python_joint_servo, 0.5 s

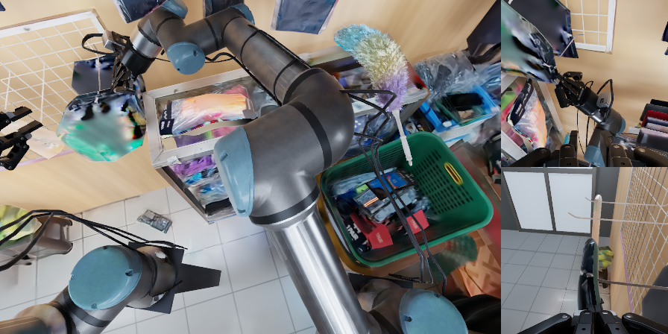R joints 128 -34 48 -111 -39 100, 470 486 165, -41 67 -62, 86 52 0, 3. L joints 147 -92 112 43 -200 -39, 265 500 333, 87 -38 -30, 35 5 94, 29. Camera 37 1 757, 38 9 -92, 14 -99 -4
right.servo_j([2.230, -0.595, 0.831, -1.943, -0.675, 1.745])
right.gripper.move(0.003)
left.servo_j([2.567, -1.611, 1.961, 0.743, -3.492, -0.681])
left.gripper.move(0.029)

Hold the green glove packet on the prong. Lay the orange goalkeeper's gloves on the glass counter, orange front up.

right.servo_j([2.228, -0.576, 0.803, -1.933, -0.674, 1.742])
right.gripper.move(0.000)
